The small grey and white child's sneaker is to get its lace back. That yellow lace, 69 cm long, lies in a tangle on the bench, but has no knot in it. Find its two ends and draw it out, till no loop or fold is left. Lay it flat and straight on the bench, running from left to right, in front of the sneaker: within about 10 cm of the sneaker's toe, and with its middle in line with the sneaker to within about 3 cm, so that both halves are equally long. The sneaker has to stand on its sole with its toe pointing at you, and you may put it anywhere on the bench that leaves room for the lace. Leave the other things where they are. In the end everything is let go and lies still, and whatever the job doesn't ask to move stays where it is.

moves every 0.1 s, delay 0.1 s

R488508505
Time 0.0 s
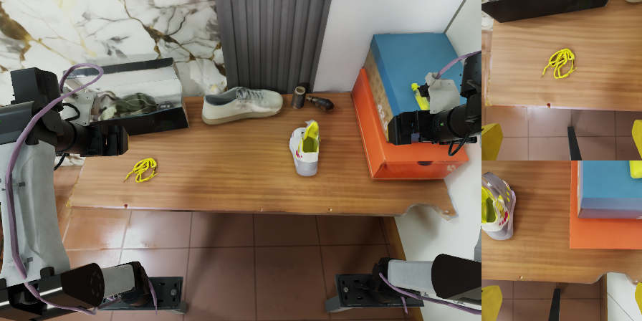C559 R596631348500588548600499502095 L418632345501588548600498502094

R477517509
R468524513
R475516512502501500500
R478512515505503500500
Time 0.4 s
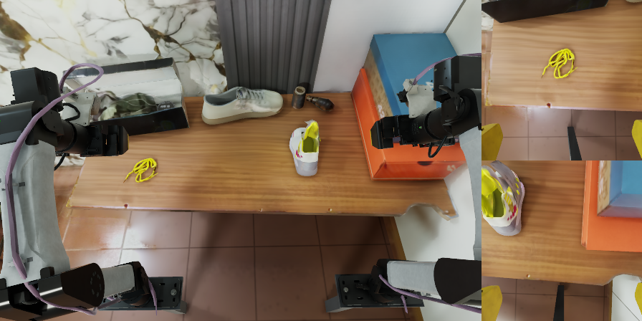C559 R588638349498590544600500506095 L418632345501588548600498502094

R476512517506504500500
R470518517505503501500
R476513515505503501500
R477514517505504501500
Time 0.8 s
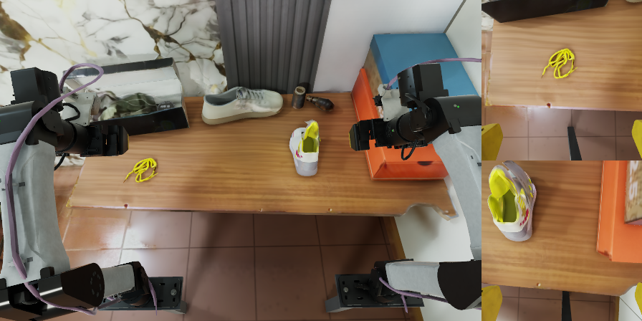C559 R579644353497589545600500507095 L418632345501588548600498502094

R475516519504504500500
R469522520503503500500
R475520518502503500500
R476520519503503500500
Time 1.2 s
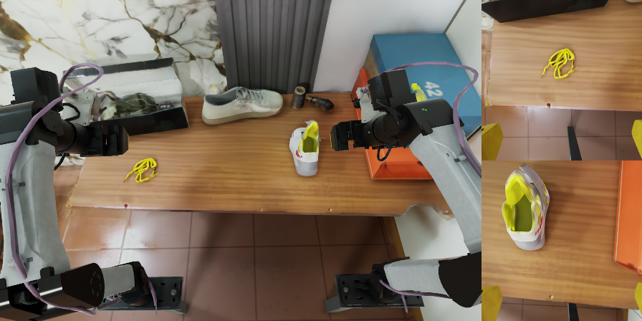C559 R570650357497589546600500508095 L418632345501588548600498502094

R475519520504503501500
R469523521503502501500
R476518517502503500500
R479519519503503500500
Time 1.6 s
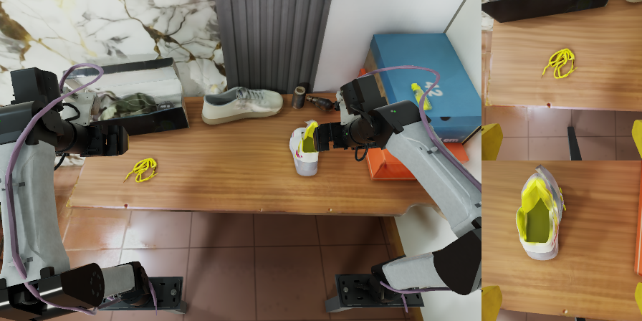C559 R561657362496589546600500508095 L418632345501588548600498502094

R482519520503503500500
R481520520503503500500
R485517517502502500500
R488514515503502500500
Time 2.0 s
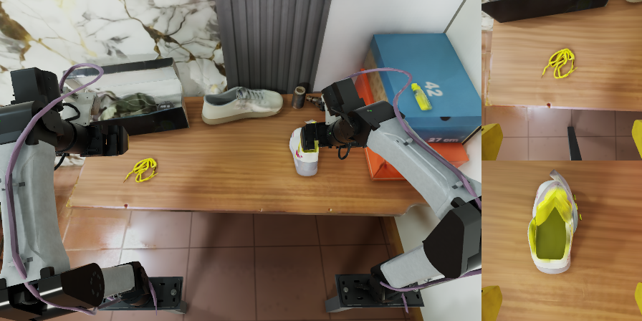C559 R555663367497589546600500507095 L418632345501588548600498502094

R492511514503502500500
R492511513
R493512511
R494510510
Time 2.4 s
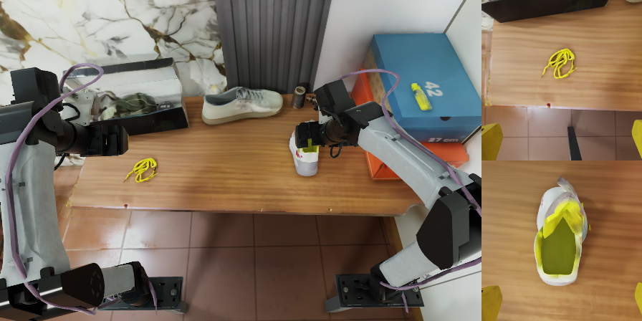C559 R553666370496588547600501506095 L418632345501588548600498502094

R495509509
R495508509
R495508508
R495507507
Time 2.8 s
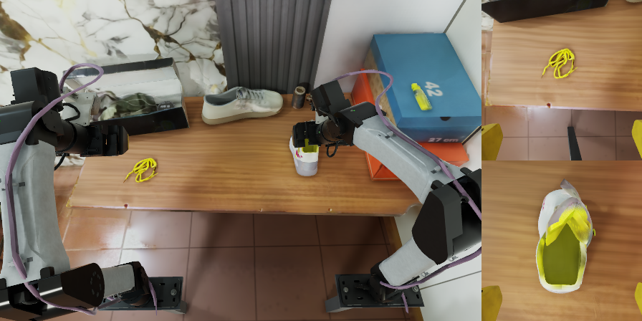C559 R551669372497588547600501506095 L418632345501588548600498502094

R496505506
R497503505
R498502504
R498502503
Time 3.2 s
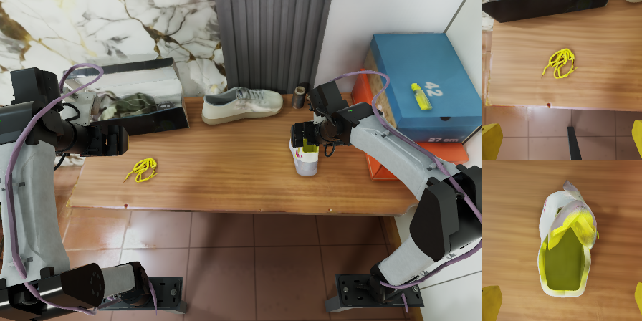C559 R551670373497588548600501506095 L418632345501588548600498502094

R498502503
R498502503
R499501502
hold
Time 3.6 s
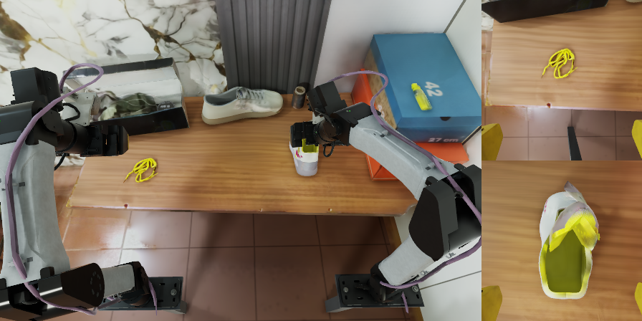C559 R550671373497588548600500506095 L418632345501588548600498502094

hold
hold
hold
hold
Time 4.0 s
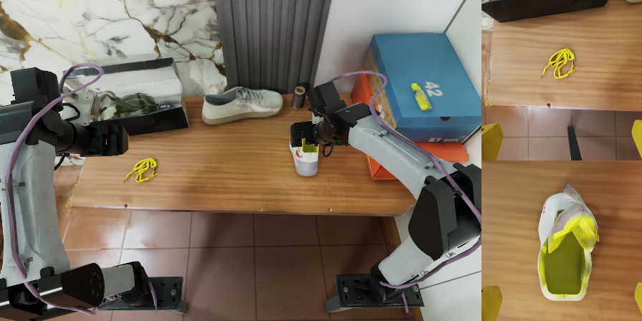C559 R550671374498588548600500505095 L418632345501588548600498502094

R500509508
R500518515
R500517514
R501518514
R502515514
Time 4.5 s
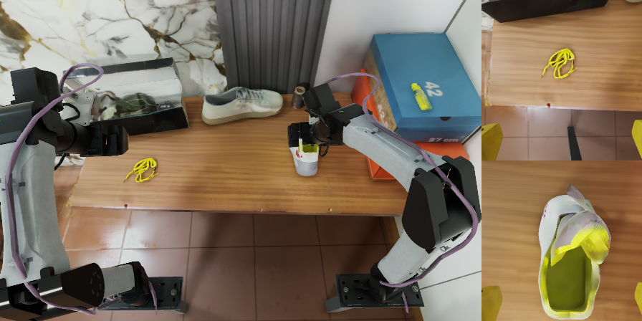C559 R549675377498588548600499505095 L418632345501588548600498502094

R503516515
R503514510
R502512508
R502510507
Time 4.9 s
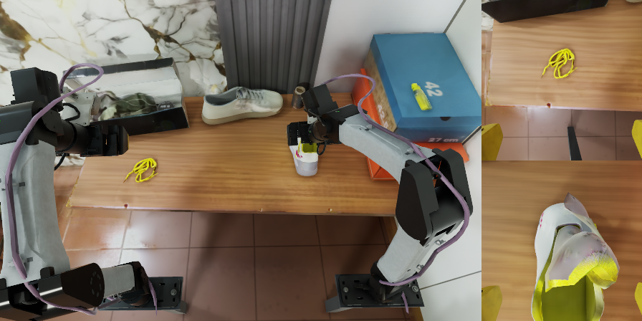C559 R550679381499587549600499504095 L418632345501588548600498502094

R502511506
R503513506
R502512505
R502511505
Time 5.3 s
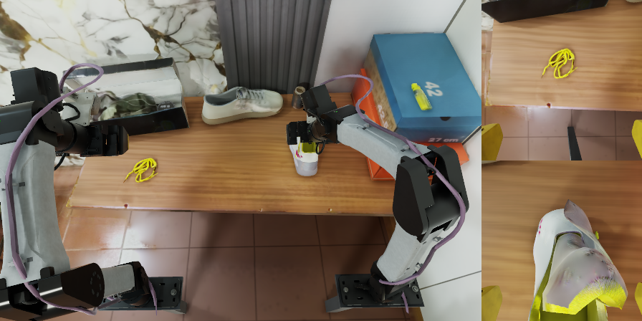C559 R550681383499587549600499504095 L418632345501588548600498502094

R502511505
R502508503
R503506502
R502504501
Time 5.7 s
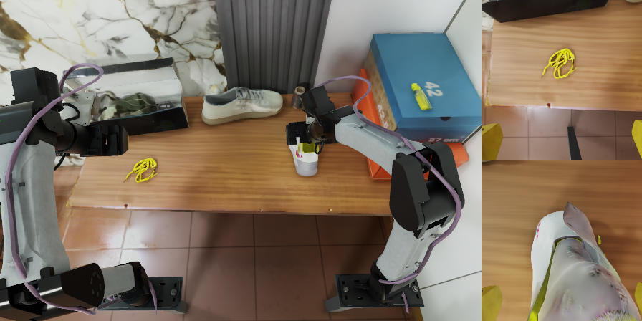C559 R550684384499587549600499504095 L418632345501588548600498502094

R502503500
R502504500
R503504500
R502504499
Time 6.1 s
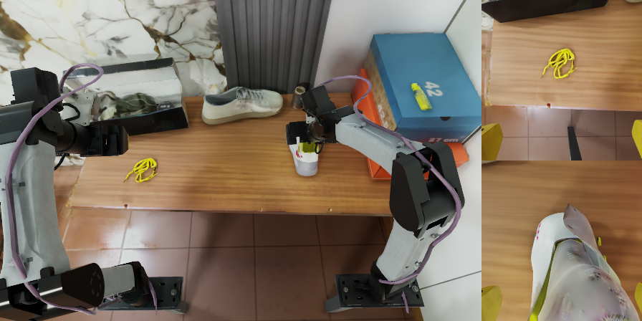C559 R550684385498587549600500505095 L418632345501588548600498502094

R501503499
R500502498
R500502498
R501502499
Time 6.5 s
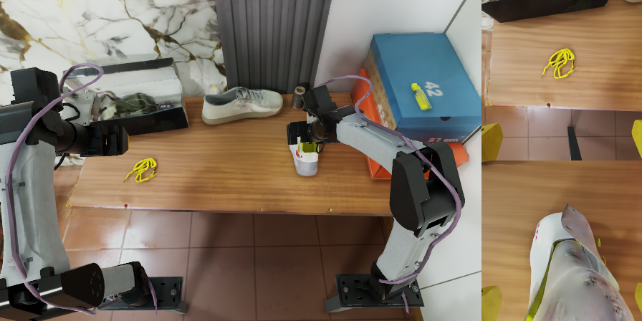C559 R550684385497587549600500506095 L418632345501588548600498502094

hold
hold
R501500500500500500460
R501500500500500500460
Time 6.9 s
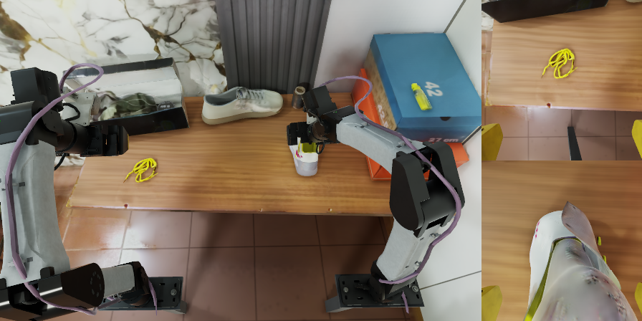C559 R550685384497587548600500506085 L418632345501588548600498502094

R500500500500500500460
R499500499500500500465
R500500499500500500465
R500500500500500500465
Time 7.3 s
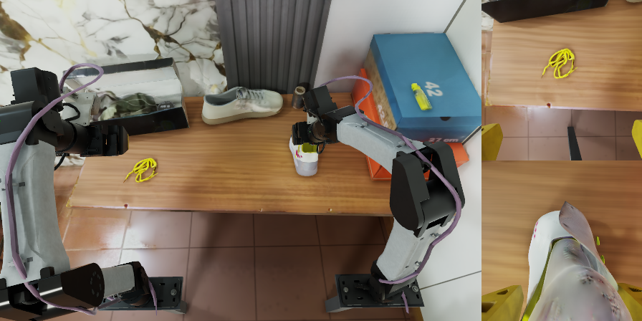C559 R550685385497587548600500506064 L418632345501588548600498502094

R500494500
R499489500
R499483500
R500478500
R499479501
R498480503
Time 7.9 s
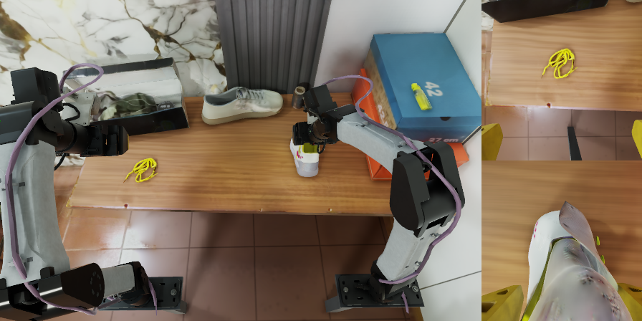C559 R551684384498589546600499506064 L418632345501588548600498502094

R498482504
R497482505503500501490
R497481506504500501490
R497481506504500502490
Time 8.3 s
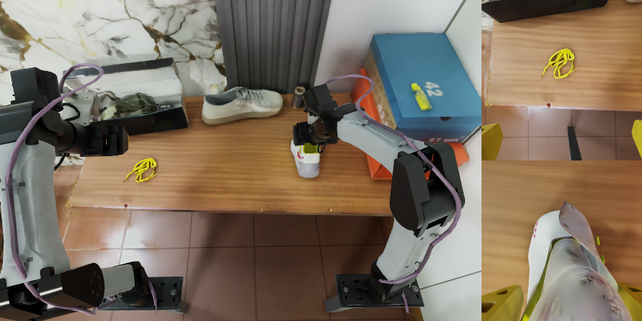C559 R551684383499589545600499506064 L418632345501588548600498502094

R498484506504500502490
R499489503
R499491501
R499492500
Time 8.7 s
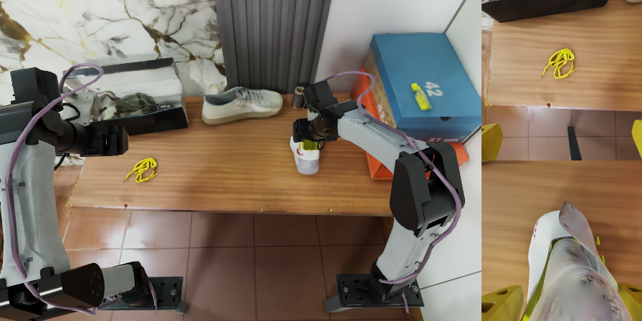C559 R550682384498588547600499506064 L418632345501588548600498502094

R499492501
R499494501
R499496501
hold
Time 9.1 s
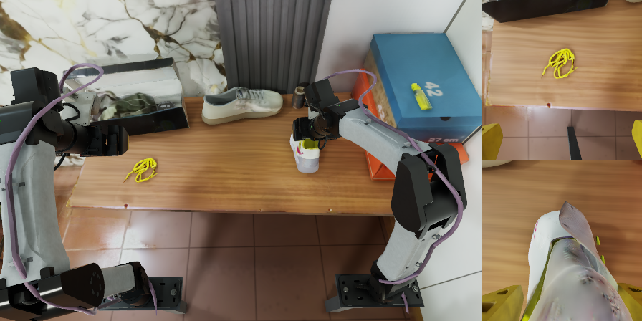C559 R550680384497588548600500506064 L418632345501588548600498502094

hold
hold
R478501497497486498490
R457501494494473496490
R439502492493462496490
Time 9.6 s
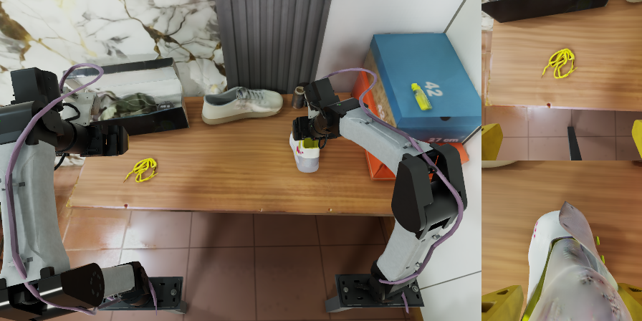C559 R549677385495588548599500510064 L418632345501588548600498502094

R430514487490456495490
R432525481489453494490
R435528479489453494490
R436524480492452496490
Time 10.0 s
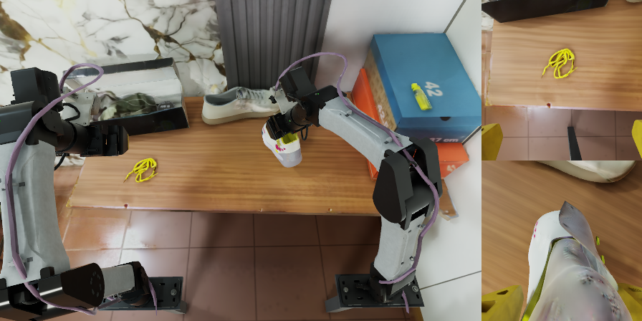C559 R527674385478588541586499550064 L418632345501588548600498502094

R434521480495452499490
R433520479497451501490
R433521478498451502490
R441528479498457502490
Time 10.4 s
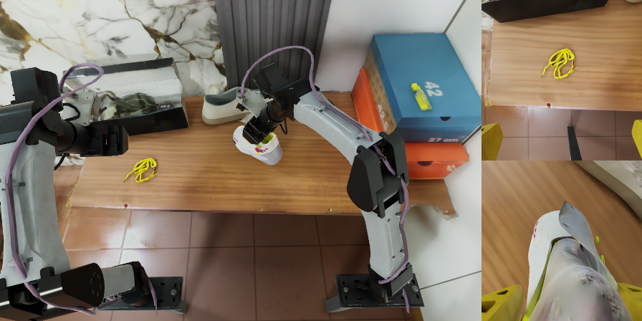C559 R506674384461588528555498584064 L418632345501588548600498502094

R450534479498462502490
R472541481495474499490
R487543485493484497490
R496536489492491497490
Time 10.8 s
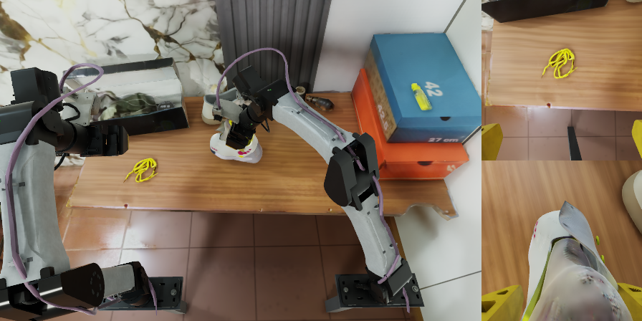C559 R491677381451586516524496597064 L418632345501588548600498502094

R498528492493495498490
R498523493494497499490
R498521493494498499490
R499521493494498499490
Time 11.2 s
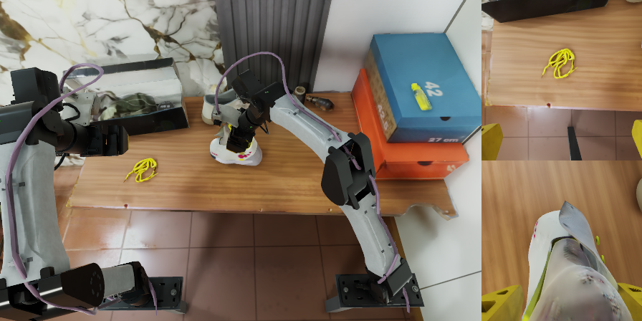C559 R491680380451586513520497598064 L418632345501588548600498502094

R499521493494498499490
R499521494494498498490
R500519495495499498490
R501513497497500498490
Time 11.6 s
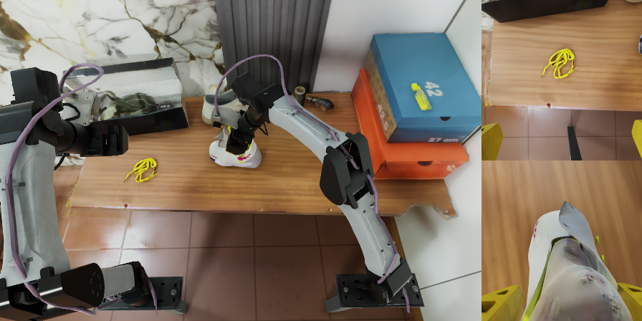C559 R490683380451587509519500598064 L418632345501588548600498502094

R501502498
R502503498
R502503498
R501503498
R502503498
R502503498
R502503498
R501502498
R501502498
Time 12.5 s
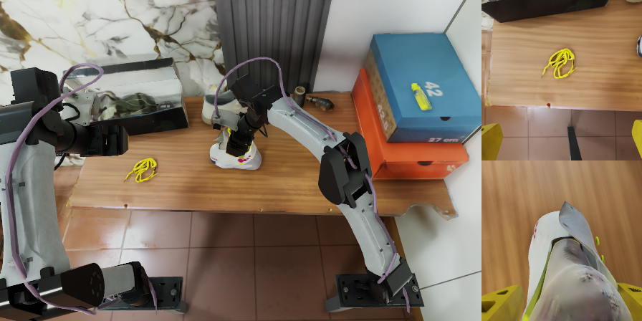C559 R490685379451587509519501598064 L418632345501588548600498502094

R501502498
R501502498499500499531
R501502498499500499531
R501502499499500499526
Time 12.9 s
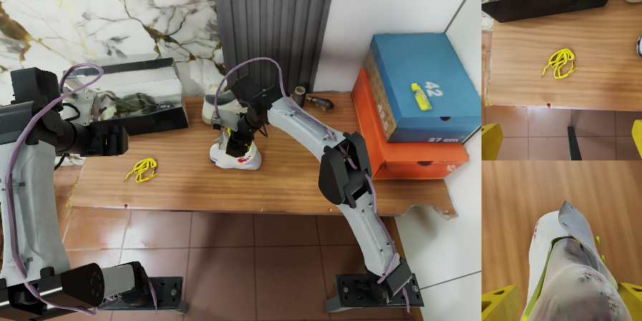C559 R490685379452587508518502598080 L418632345501588548600498502094

R499497502
R498496504
R497495504
R507479503 L515507510497514503500
R517462501 L530514519493527507500
